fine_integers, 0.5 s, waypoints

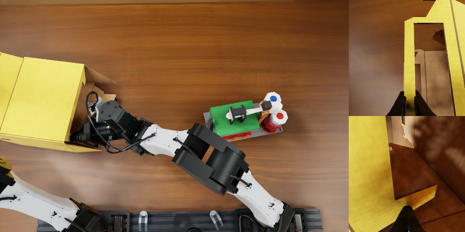R 238 313 83, -8 95 -32, -6 -32 -95, 0. L 378 586 146, 68 -9 -72, -14 -99 -1, 9. Camera 28 21 917, 31 0 -95, -1 -100 0
23779,31281,8282,-18930,-27,1145,0,37788,58576,14610,28657,-2123,11491,937

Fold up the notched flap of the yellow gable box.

23055,27226,8332,-19432,1080,-131,1500,37875,58591,14701,28628,-2264,11542,0
